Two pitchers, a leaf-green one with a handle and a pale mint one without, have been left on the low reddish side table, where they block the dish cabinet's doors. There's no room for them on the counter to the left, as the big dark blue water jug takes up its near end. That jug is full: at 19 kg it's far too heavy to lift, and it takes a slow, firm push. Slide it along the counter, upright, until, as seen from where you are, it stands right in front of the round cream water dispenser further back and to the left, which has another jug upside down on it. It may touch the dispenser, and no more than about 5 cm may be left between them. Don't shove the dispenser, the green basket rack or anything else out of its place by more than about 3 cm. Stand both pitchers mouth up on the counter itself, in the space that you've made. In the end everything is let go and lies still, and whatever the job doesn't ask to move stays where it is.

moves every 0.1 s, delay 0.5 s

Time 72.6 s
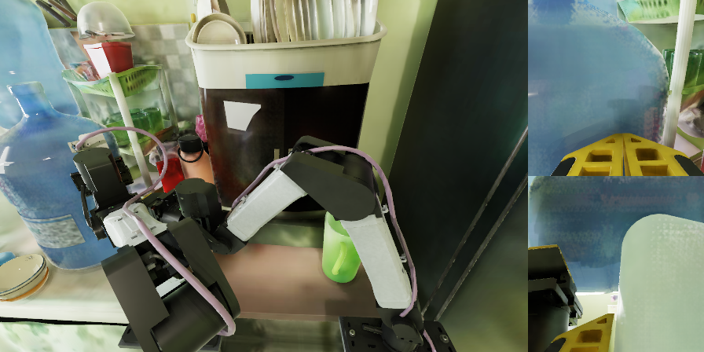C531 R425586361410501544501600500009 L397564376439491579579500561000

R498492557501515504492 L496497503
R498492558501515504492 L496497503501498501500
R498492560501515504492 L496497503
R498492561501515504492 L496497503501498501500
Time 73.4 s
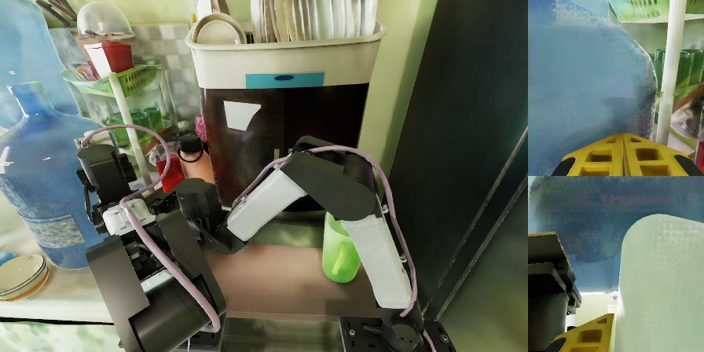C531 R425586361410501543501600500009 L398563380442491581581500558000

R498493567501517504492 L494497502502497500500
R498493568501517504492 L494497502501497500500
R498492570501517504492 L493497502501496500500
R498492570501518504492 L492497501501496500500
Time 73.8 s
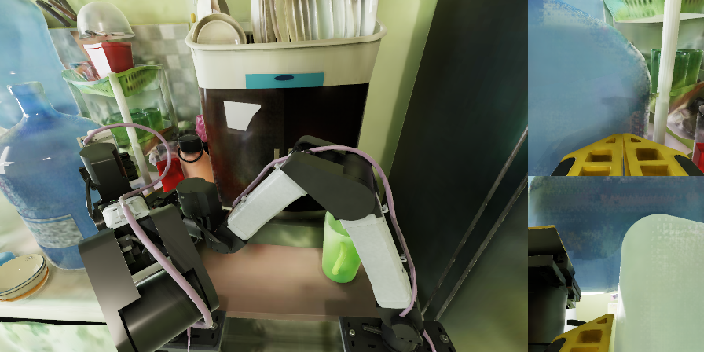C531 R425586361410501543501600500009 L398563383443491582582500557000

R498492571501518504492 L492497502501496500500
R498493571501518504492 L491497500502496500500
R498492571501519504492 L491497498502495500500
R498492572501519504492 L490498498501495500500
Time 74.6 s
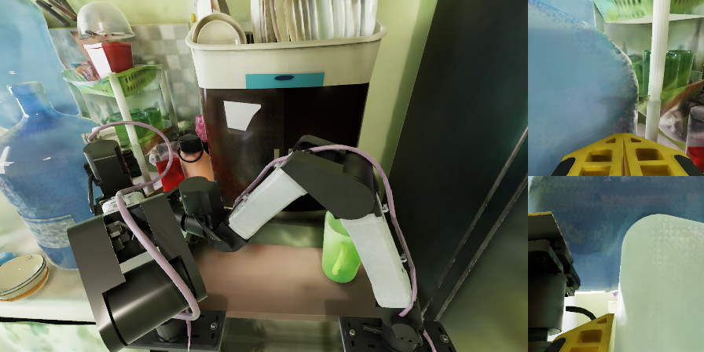C531 R425586362409501541501600500009 L399563386446491584584500554000

R498492572501520504492 L489498497501494500500
R498492572501520504492 L489498496501494500500
R498492572501520504492 L489498495501494500500
R498492572501520504492 L489498495501494500500
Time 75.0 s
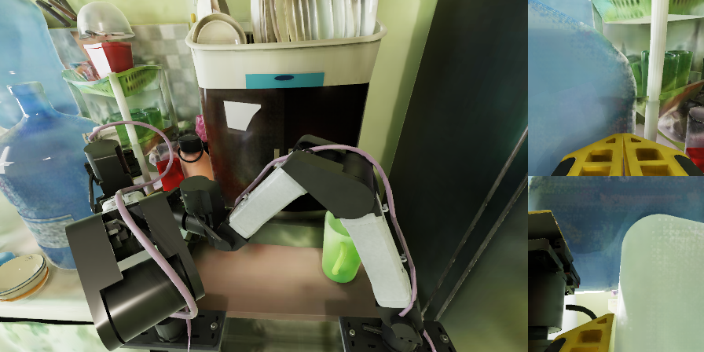C531 R425586362408501540501600500009 L399563387447491584584500554000

R497492572501520504492 L489498495501494500500
R497492572501520504492 L489498495501494500500
R497492572501520504492 L489498495501494500500
R497492572501520504492 L489498495501494500500
R497492572501521504492 L489498495501494500500
R497492572501521504492 L489498495501494500500
R497492572501521504492 L489498495501494500500
R497492572501521504492 L489498495501494500500
R500500500500500500492 L500500500500500500500
hold
R502500504
R500500500 L498501500
L498502499
L498501499
R501500503 L498501499
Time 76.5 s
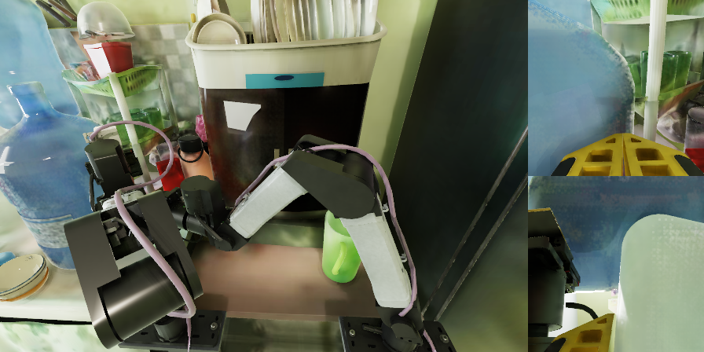C531 R425586362408501540501600500009 L400563388447491584585500553000

R501500503 L498501499
R501500503 L498501499
R501500504 L501501498
R500500506 L505501496
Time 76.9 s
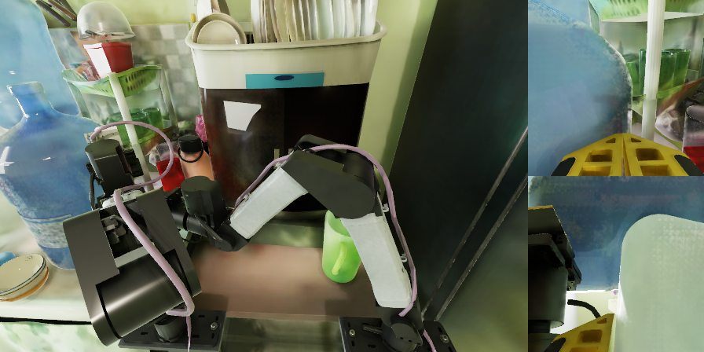C531 R425586362408501540501600500009 L400564388448492585585501552000

R500500506 L505500486501496501500
R499500505 L504499476502494501500
R499500505 L501502469503493502500
R498500505 L497509468501493501500
R498499505 L489515470500492499500
R498500505 L486515473500493499500
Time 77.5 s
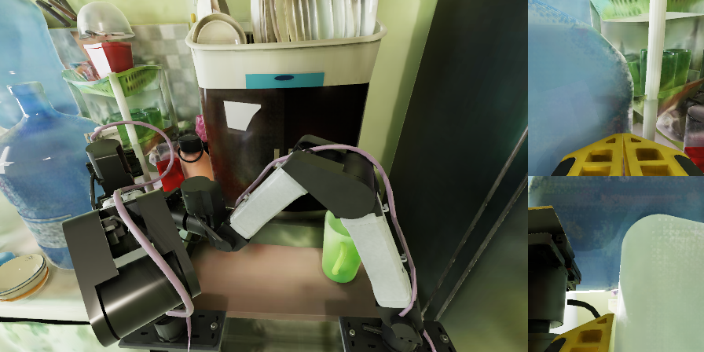C531 R425586362408501540501600500009 L400563387446491584584500554000

R497499505 L491510486500497499500
R496499506 L497506499500502500500
R495499507 L503504507501505500500
R494498508500501501492 L503503509501505500500
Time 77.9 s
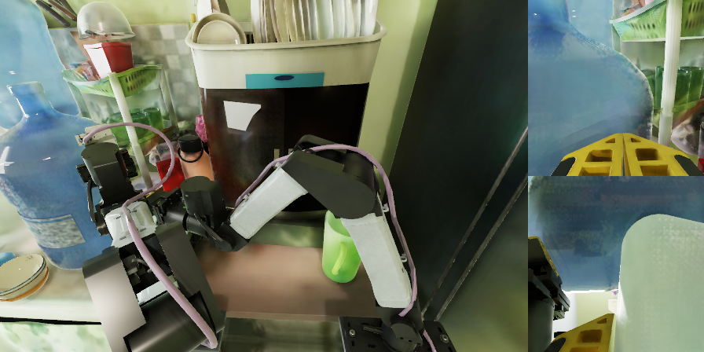C531 R425586362408501540501600500009 L399558377439482577578500562000

R493497509 L503501508501505500500
R492496509 L502502508500504499500
R492496509 L502503507500504498500
R492496509 L502505506499504498500
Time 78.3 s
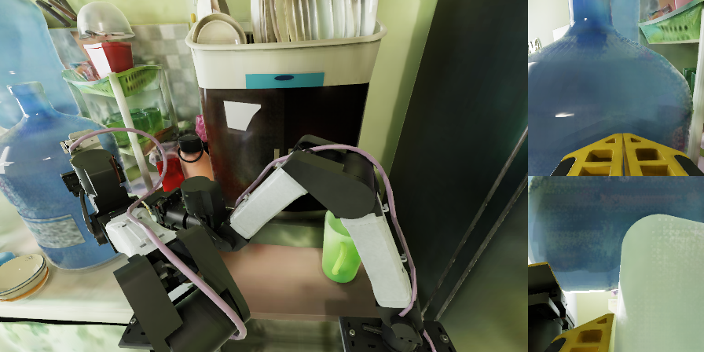C531 R425587362408501540501600500009 L394558370432480571572501569000

R492496509 L502506505499503497500
R492496509 L503507505499503497500
R492496509 L503507505499503497500
R492496509 L502507505499503497500
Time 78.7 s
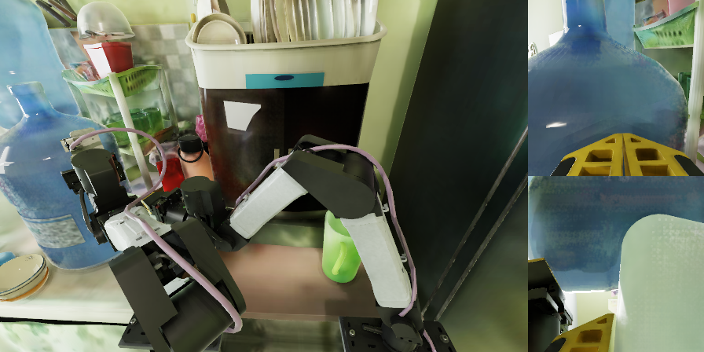C531 R425586362408501540501600500009 L394557372434478572574501567000

R492496509 L501507504499502497500
R492496509 L501507504499502497500
R492496509 L501506503498502498500
R492496509 L500507503498501498500
R492496509 L500506502
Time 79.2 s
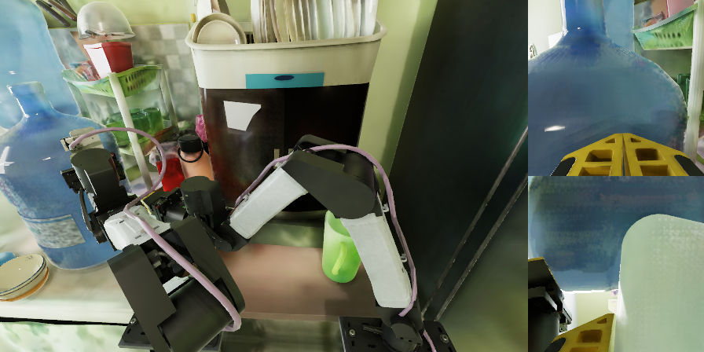C531 R425586362408501540501600500009 L394556372435477572574501567000

R492496509 L500506502
R492496509 L500506502
R492496509 L500506502
R492496509 L499506501
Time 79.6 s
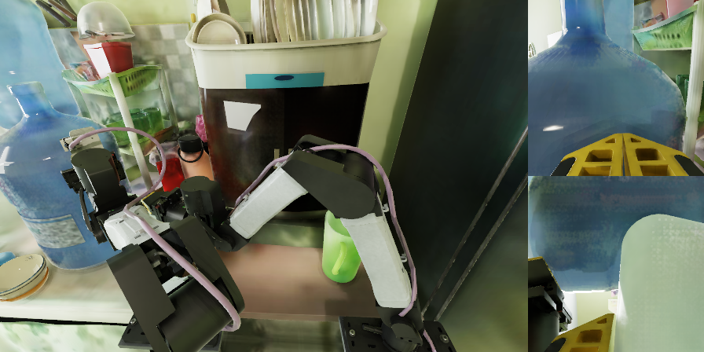C531 R425586362408501540501600500009 L395557372435477573575500567000

R492496509 L499505500
R492496509 L499505500
R492496509 L499505501
R492496509 L499505501
R492496509 L499505500
R492496509 L499505500
R492496509 L499505500
R492496509 L499505501
R492496509 L499505501
R492496509 L499505500
R492497511500502502492 L500511497498499498500
R493497513500503502492 L501517494496499497500
R493497513500503502492 L500517497496499496500
R493497512500503502492 L498514500497499497500
R493497513500503502492 L497507501
R493496513500504502492 L495506502
R492495518500505502492 L494506503
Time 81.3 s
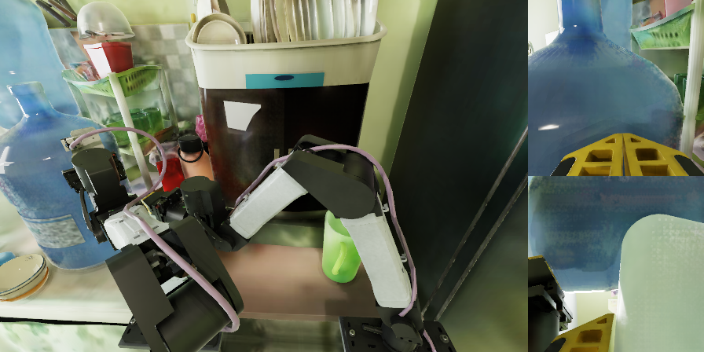C531 R425586362408501540501600500009 L395557373436478573575500566000

R492494523500507503492 L493505503499498499500
R492493528501509503492 L492505504498498498500
R493492533501510504492 L491505505498498498500
R494491538501512504492 L491505506498498498500
R494490542501514504492 L490505507498498498500
R500500500500500500492 L500500500500500500500
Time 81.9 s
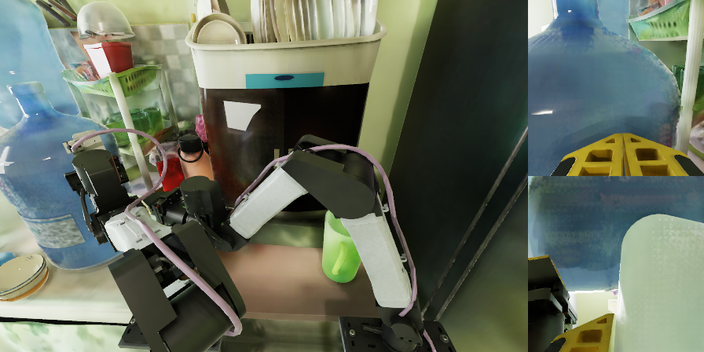C531 R425586362408501540501600500009 L395559373436482575576500565000

L500500500500500500500
R501500502 L499498495
R499501498 L498494495502498502500
R499501498 L498491494503497503500
L498489494504497503500
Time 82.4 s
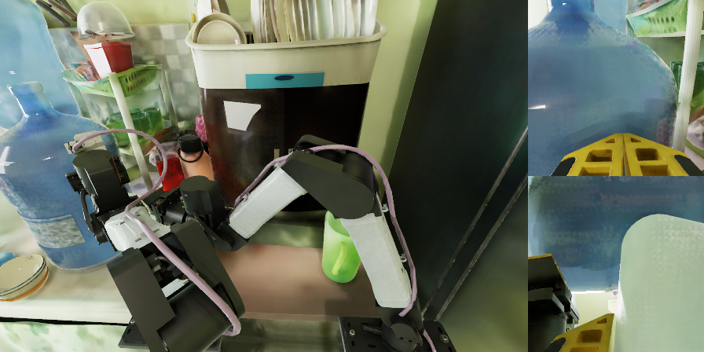C531 R425586362409501540501600500009 L396561374437484576577500563000

L498488493504497504500
L498488493504497504500
L498488493504497504500
L502488492504497504540
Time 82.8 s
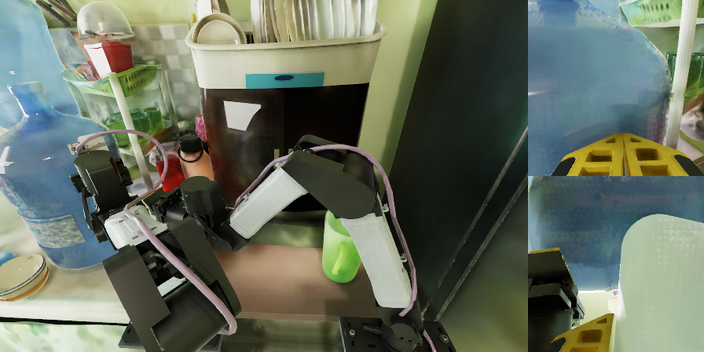C531 R425587362409501541501600500009 L396564376439488578579500562000

L506489490504497503540
R503501500 L504486482502491501540
R505500499 L499483475499486499540
R508504497500501501492 L500471478497487498540
R509506493501499502492 L498454479497486499529
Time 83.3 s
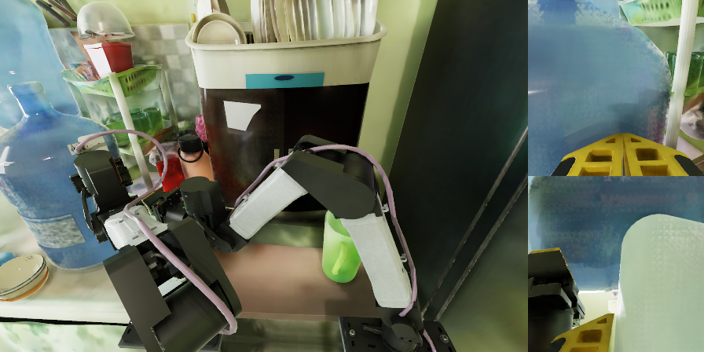C531 R425587362409501541501600500009 L397564376440489579580500561007

R505513492501498503492 L490441486496485498512
R500517490502497505492 L484437492495485497500
R495525490501497505492 L468445512492488495500
R493538489501496503492 L458456527491490494500
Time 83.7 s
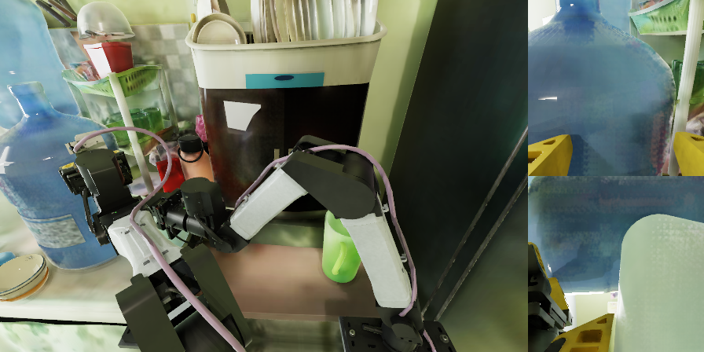C531 R426588362409502542502600500009 L398559370433486573574498567074

R494540490500496499492 L450474539491494495500
R496533492499497499492 L448482542493496497500
R497516493500497501492 L454489535496497499500
R498505493501497502492 L461486531499498501500
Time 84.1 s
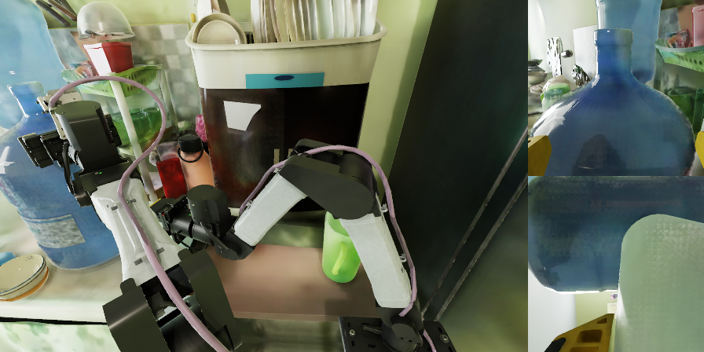C531 R428591361409500542500600501009 L395536365423486562563497578094

R498502493500497502492 L469481524502498504500
R498505494500497501492 L472479522504497505500
R498506494 L476482520504497505500
R498507493 L479482519504498505500
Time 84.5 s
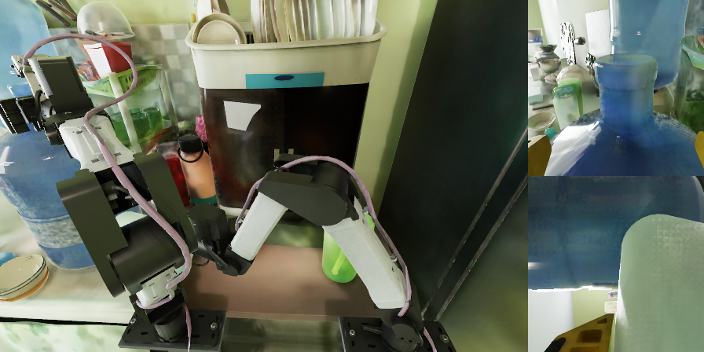C531 R427603360409502542502600500009 L376530379416499555555500584094

R498508494 L485482514504499506500
R498508495 L491481510504500506500
R499506497 L497481506504501506500
R500503498 L500483505503501505500
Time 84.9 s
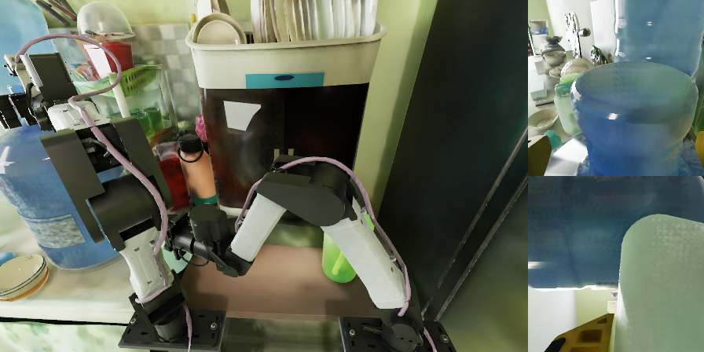C531 R427602360409500542500600501009 L364531387414504551551502586094

R500500499 L501485505503502505500
L502485505503502504500
L502485505502502504500
L502486505502502504500
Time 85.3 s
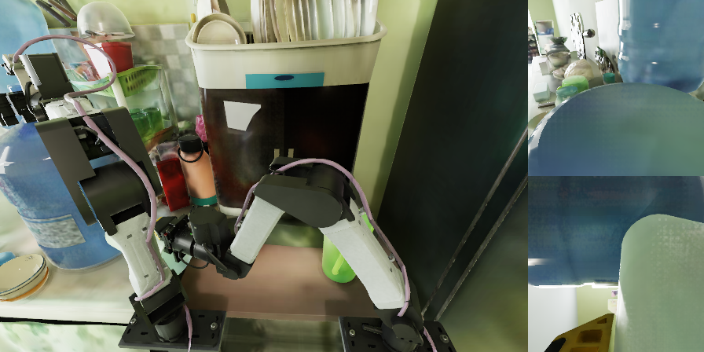C531 R427603359409500540500600501009 L358531391412503548548501588094

L502488504502502504500
L503493504501502503500
L502496504
L501498503
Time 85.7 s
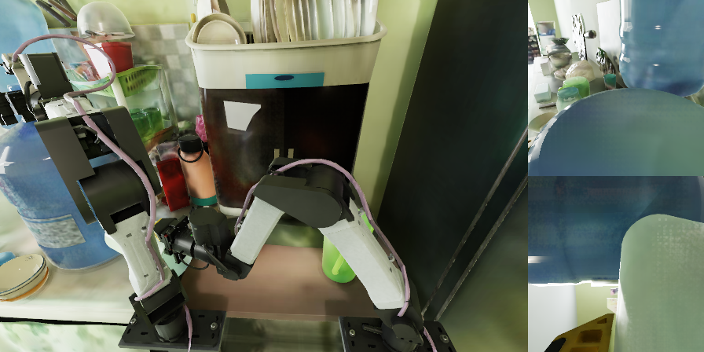C531 R427604358408500540500600500009 L358530391412502548548501588094

L501500502
hold
hold
hold
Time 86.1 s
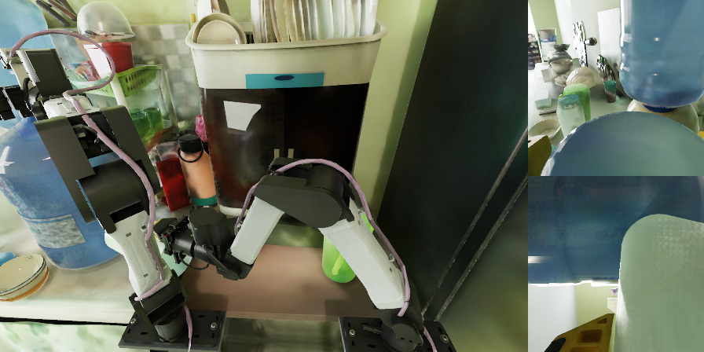C531 R427604358408500539500600500009 L358527391412498548548501588094

R498499502 L500507502500501497500
R496499502 L500513505499502494500
R495499503 L498513506499502494500
R493499504 L496512506499501495500
R492497505 L495510504499501496500
R491496505 L496508503499500496500
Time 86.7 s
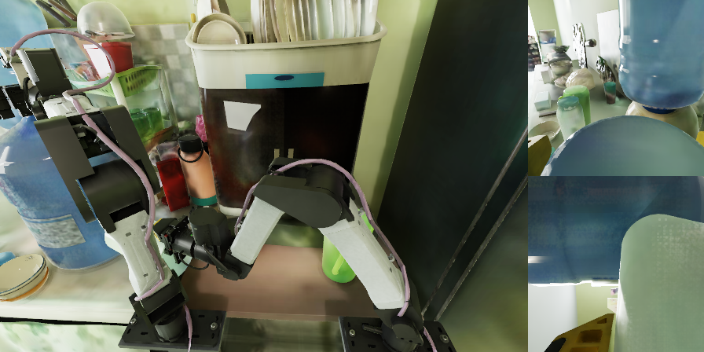C531 R427604358408500539500600500009 L358527391412498548548502588094

R492494505501500501492 L496507502499500497500
R492495506 L496508503499500497500
R492494508501501501492 L495511503499500496500
R490491510501502502492 L493512503499499496500
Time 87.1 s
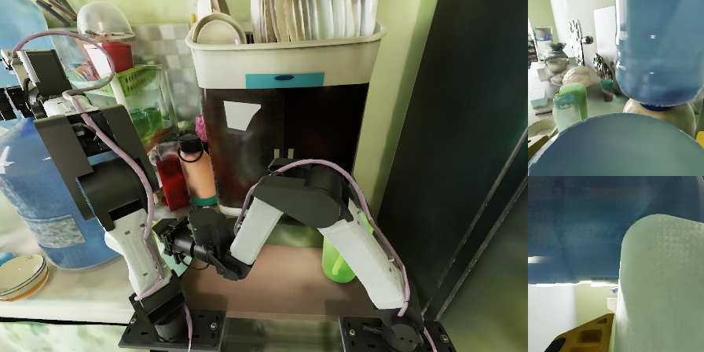C531 R426604359408500539500600500009 L357528393413500549549501587094

R489488512501502503492 L491514504499499496500
R488484515502503504492 L489516504499499496500
R487482516502503504492 L488517505498499496500
R486480518502504505492 L486519506498499496500
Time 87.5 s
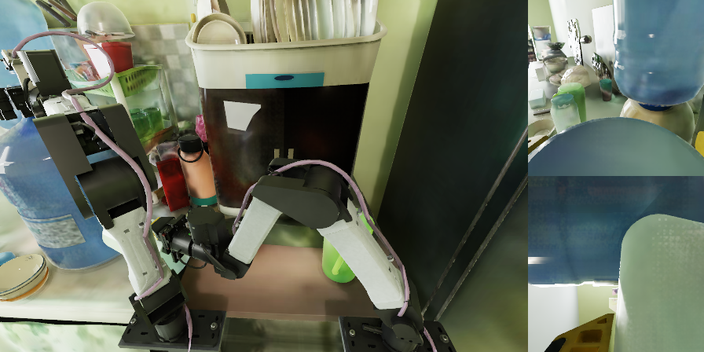C531 R425603359408499539499600501009 L356528394413500550550501587094

R485478520502504506492 L485520506498499495500
R485476522502504506492 L483521507498498495500
R485474523502505506492 L483522507498498495500
R485473524503505507492 L482522507498498496500
R485472526503506507492 L481523508498498496500
R485472527503506507492 L480523508498498496500
R484472527503506507492 L480523508498498496500
R483472527503506507492 L481521508498498496500
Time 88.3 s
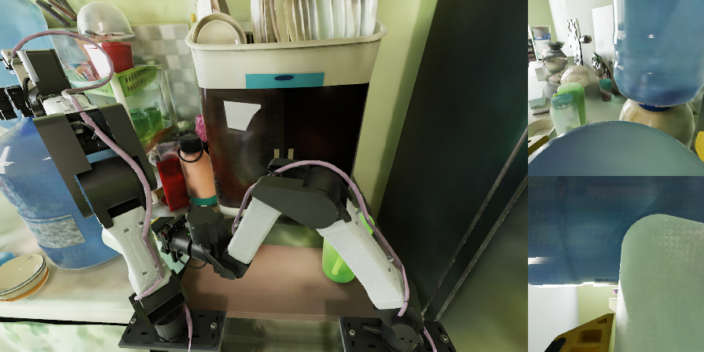C531 R425603359408499540499600501009 L356528394413500550550501587094

R483472527503506507492 L480520507498499496500
R482472528503506507492 L480519507499499496500
R482472528503506507492 L480518508499499497500
R481472529503506507492 L479518508499499497500
R480472529503506507492 L478518508499499497500
R479472530503506507492 L477518509499499497500
R478472530503506507492 L477518509499499497500
R478473531503506507492 L476518510499499497500
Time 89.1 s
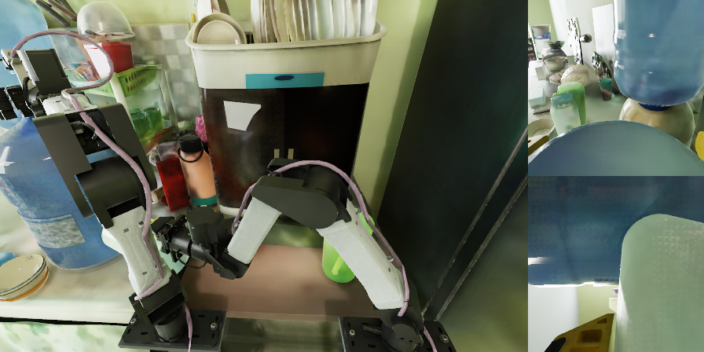C531 R425603359408499540499600501009 L356528394413501550550501587094

R477473531503506507492 L476518511
R478473531503506507492 L476518511
R478473532503507507492 L477519512
R479473533503507506492 L477519512
R480473534503508506492 L477519513
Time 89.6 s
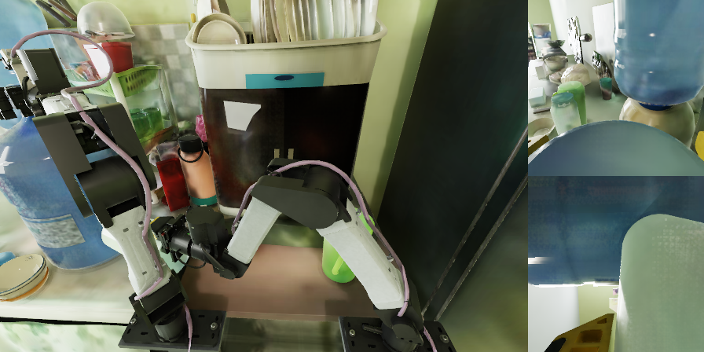C531 R425603359408498539499600501009 L356528394413501549549501587094

R480474534503508506492 L477520513
R479474535503508506492 L477520514
R478474535503508506492 L476520514
R478474535503508506492 L475520515
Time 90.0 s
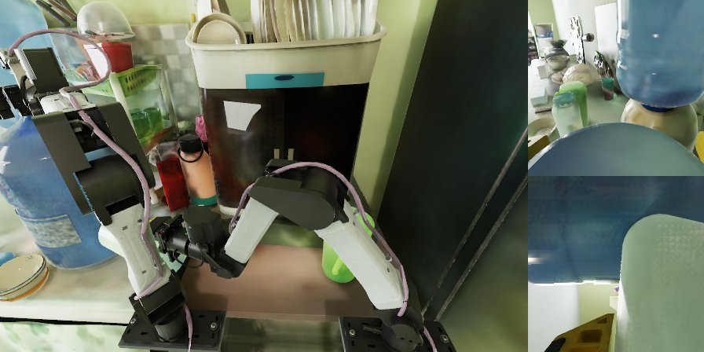C531 R423603359408498538498600500009 L354528394412501548548501588095

R478475536503508506492 L475521515
R477475536503508506492 L475521515499502498500
R477476536503508506492 L475521515499502498500
R478476537503508506492 L475522516499502498500
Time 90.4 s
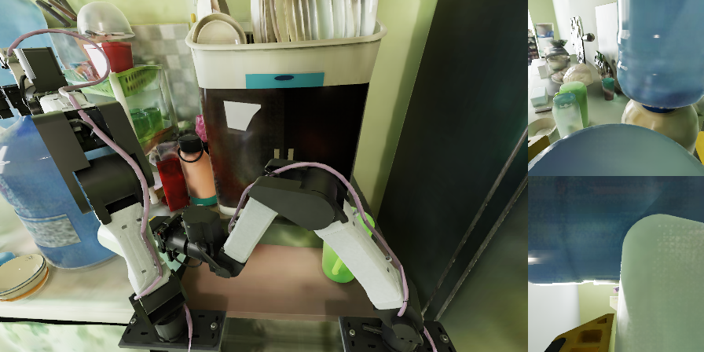C531 R422603359408499538498600500009 L354528394412501548548500588095

R478475537503508506492 L474522516499502498500
R478476537503508506492 L474522516499502498500
R478476537503508506492 L474523516499502498500
R478476537503508506492 L474523516499503498500
